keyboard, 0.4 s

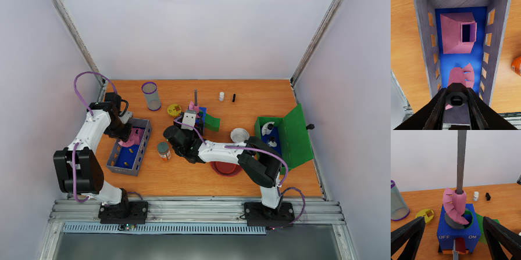R -28 769 515, 17 20 96, 99 1 -17, 74. L -328 827 454, -2 99 11, 98 4 -19, 27. Camera 966, -1 86 51, 100 1 0

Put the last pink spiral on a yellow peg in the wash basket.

R> x1 L> r1 w1 x6
